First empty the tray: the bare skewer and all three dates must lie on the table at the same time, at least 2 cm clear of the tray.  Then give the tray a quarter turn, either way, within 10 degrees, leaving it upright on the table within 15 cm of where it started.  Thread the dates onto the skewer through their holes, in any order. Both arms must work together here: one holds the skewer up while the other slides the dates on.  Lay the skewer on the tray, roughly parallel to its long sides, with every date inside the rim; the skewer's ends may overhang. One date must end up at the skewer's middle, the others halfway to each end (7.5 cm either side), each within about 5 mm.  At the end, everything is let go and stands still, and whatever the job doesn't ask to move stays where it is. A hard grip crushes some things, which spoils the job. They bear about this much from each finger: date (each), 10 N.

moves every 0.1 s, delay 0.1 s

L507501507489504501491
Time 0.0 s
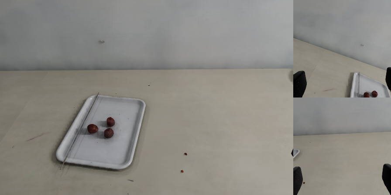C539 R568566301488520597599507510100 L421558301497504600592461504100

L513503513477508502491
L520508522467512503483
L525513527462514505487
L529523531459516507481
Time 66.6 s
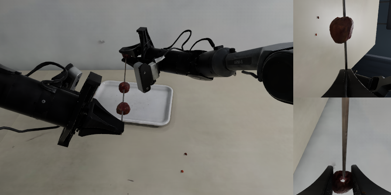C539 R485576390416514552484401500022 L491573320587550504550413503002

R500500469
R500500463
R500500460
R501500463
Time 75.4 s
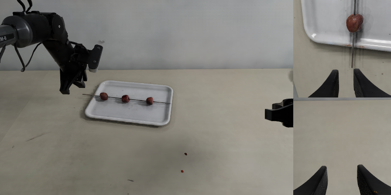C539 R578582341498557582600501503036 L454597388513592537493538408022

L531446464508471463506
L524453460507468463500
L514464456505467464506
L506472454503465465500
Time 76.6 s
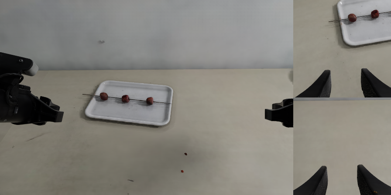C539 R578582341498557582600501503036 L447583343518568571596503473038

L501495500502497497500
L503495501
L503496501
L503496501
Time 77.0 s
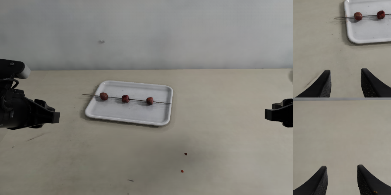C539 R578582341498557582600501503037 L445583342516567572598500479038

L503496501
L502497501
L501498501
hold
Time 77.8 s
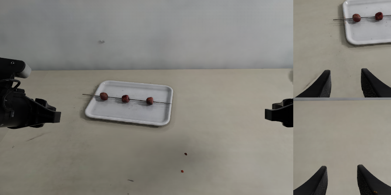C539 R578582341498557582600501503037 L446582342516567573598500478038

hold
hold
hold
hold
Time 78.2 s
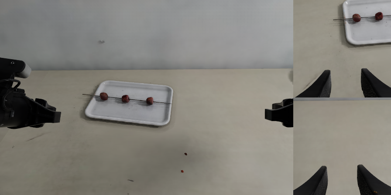C539 R578582341498557582600501503037 L446582342516567573598500478038

hold
hold
hold
hold
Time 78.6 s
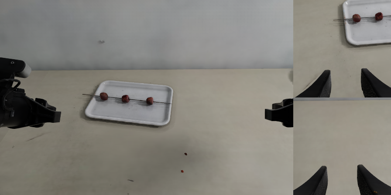C539 R578582341498557582600501503037 L446582342516567573598500478038

done
